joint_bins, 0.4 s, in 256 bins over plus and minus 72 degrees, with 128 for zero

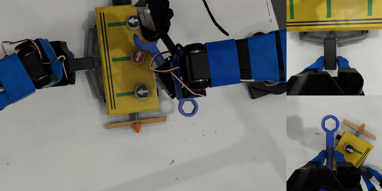R joints 10 -10 14 86 29, 17 -125 87, 0 2 -100, -35 94 2, 14. L joints -29 42 -34 66 -111, 72 16 30, 7 -26 -96, -99 13 -11, 20. Camera 1 -5 717, 0 -13 -99, -24 -96 12

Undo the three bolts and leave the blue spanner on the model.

125 129 126 128 47 0 128 128 128 128 128 0
